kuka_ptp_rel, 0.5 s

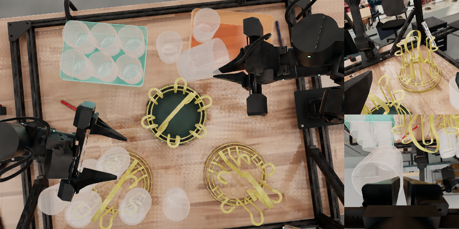R joints -22 67 62 -27 -16 -6, 94 -104 295, 6 86 -51, -99 10 5, 4. L joints 9 52 44 -6 22 18, -52 124 313, -33 -91 -24, -90 38 -22, 79. Camera 0 9 799, 4 -1 -100, -11 -99 1

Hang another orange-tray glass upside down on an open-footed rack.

R: PTP_REL {A1 7.43, A2 -9.11, A3 -12.39, A4 23.57, A5 4.34, A6 6.44}
R: GRIP(0.0)
L: PTP_REL {A1 6.72, A2 11.28, A3 -2.96, A4 35.13, A5 0.55, A6 -11.43}
L: GRIP(79.8)
